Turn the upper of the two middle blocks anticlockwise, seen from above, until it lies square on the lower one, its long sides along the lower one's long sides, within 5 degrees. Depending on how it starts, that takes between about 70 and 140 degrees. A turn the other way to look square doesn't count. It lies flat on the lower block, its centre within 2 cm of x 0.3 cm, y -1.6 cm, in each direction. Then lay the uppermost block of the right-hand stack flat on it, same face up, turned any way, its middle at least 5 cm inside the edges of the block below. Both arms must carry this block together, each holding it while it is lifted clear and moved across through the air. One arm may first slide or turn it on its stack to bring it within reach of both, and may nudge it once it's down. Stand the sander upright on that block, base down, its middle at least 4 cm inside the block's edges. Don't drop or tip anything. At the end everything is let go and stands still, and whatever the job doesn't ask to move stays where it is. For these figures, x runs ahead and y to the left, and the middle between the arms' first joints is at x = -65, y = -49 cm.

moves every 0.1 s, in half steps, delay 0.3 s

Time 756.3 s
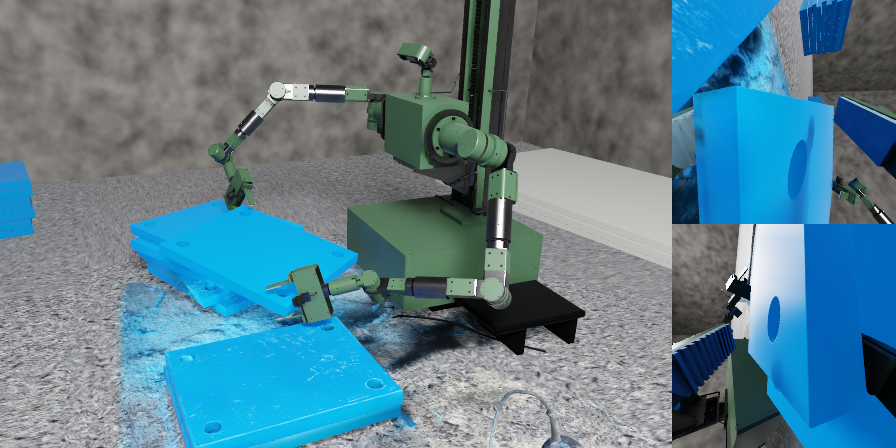C520 R417679760537549421454583531089e443579828 L453703631407533515470406516090e601674594

R501494496
R501494498
R501494498
R501494498499498502507
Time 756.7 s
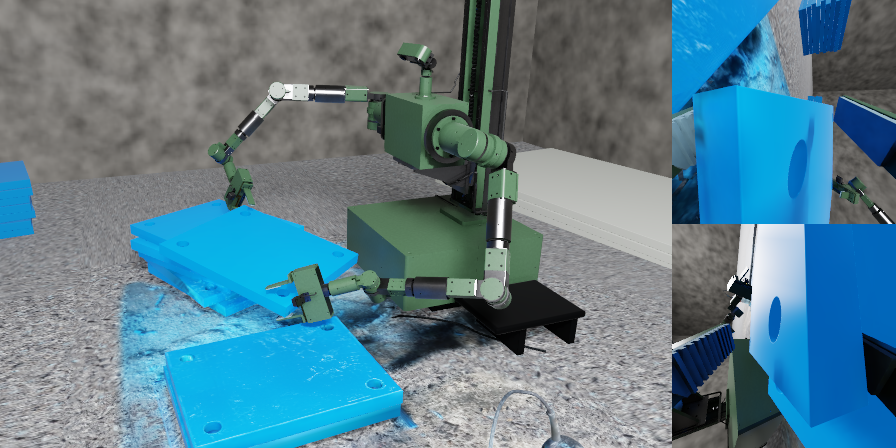C520 R417679760537548421455584530090e443579828 L453703631407532515470406516090e601674594

R501496498
hold
R499496497
R499496497
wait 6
R498498499497500501490 L500498500499500502490
hold
R501496498498500499460
R501496498498500499460 L499496502500500500460
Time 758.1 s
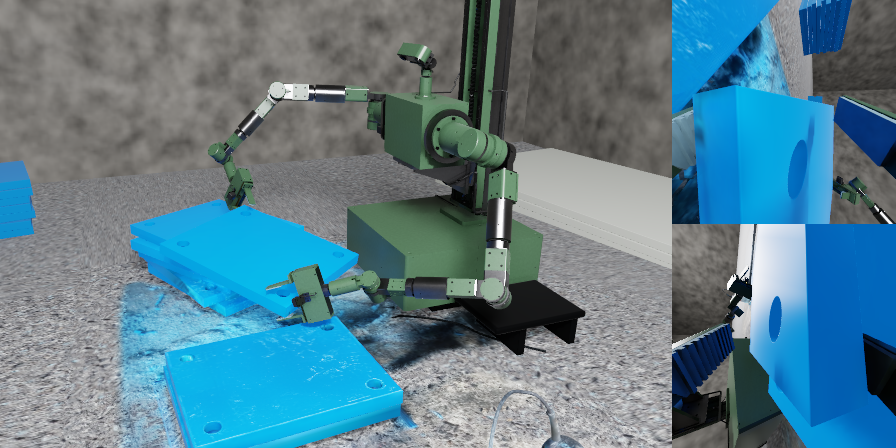C520 R418679760537549421454584530089e443579828 L453703631407532515470406516090e601675594

R499494497497500501460 L499496502500500500460
R499492497500500500460 L499494504502502501460
R499494496500500500460 L498490506504502501460
R499494496498500499460 L498490506504500501460
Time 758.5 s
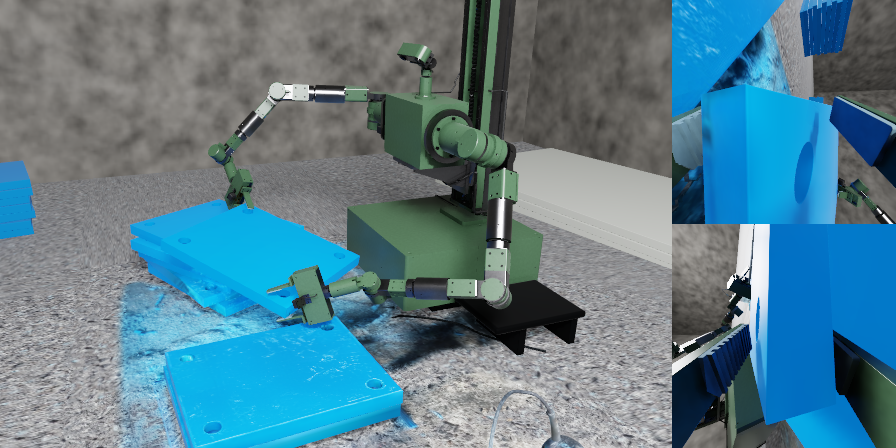C520 R418680762537549421454584530053e443579828 L454705630407533514469407518069e601675594

R499494497497500501460 L500488506502500501460
R499494497 L499486508
R499496496 L498490506
R498496495 L499492504
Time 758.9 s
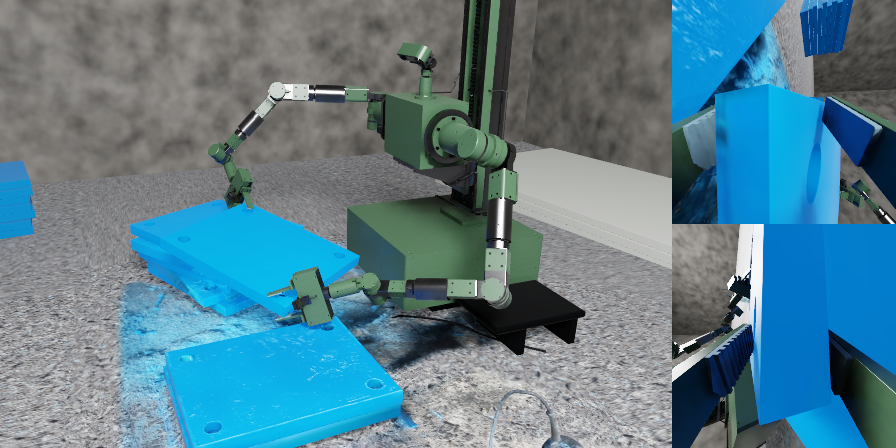C520 R418680762537549421455584531053e443579829 L454705630407534514469407518069e601675594

R497496497 L500494506
R499496497 L498494506
R499496496 L498492506
R499494496 L500492506
R499494497 L500492506
R497496497 L498492506
R498496495 L498494506
R499494496 L498494506
R499496497 L500492506
R499496496 L500492506
